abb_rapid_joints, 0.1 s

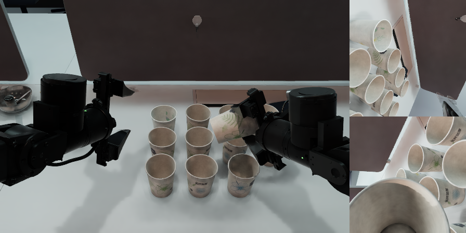R joints 22 77 52 4 -3 72, 403 -122 192, 82 41 -41, -25 -40 -88, 66. L joints -25 82 58 2 2 -90, 418 106 206, 81 -42 -41, 40 -13 91, 81. Camera -34 11 583, 76 0 -65, 0 -100 0
T_ROB_R: MoveAbsJ [22.3,77.0,52.0,3.8,-3.0,72.3], vmax, fine, tool0;
T_ROB_R: g_MoveTo 66.0;
T_ROB_L: MoveAbsJ [-24.8,81.8,58.3,2.1,2.1,-90.2], vmax, fine, tool0;
T_ROB_L: g_MoveTo 81.2;

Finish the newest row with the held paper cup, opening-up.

T_ROB_R: MoveAbsJ [8.5,68.7,46.7,-0.7,-16.0,33.8], vmax, fine, tool0;
T_ROB_R: g_MoveTo 56.1;
T_ROB_L: MoveAbsJ [-16.0,82.2,57.3,2.4,10.8,-66.9], vmax, fine, tool0;
T_ROB_L: g_MoveTo 82.2;
